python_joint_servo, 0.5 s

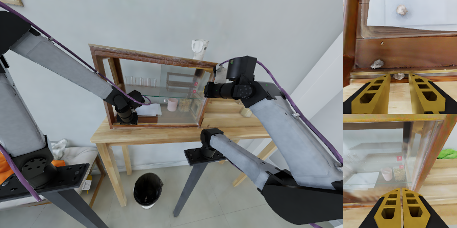R joints 4 14 44 -47 9 3, 173 -325 284, 95 -9 -29, -10 -100 0, 0. L joints -55 95 49 -22 -24 -46, 249 68 38, 54 -5 -84, -8 -100 1, 31. Camera -246 -9 409, 81 -28 -52, -24 -96 13
right.servo_j([0.061, 0.239, 0.764, -0.822, 0.151, 0.048])
right.gripper.move(0.000)
left.servo_j([-0.962, 1.655, 0.854, -0.382, -0.425, -0.799])
left.gripper.move(0.031)

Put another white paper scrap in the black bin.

left.servo_j([-0.962, 1.656, 0.853, -0.378, -0.425, -0.796])
left.gripper.move(0.021)
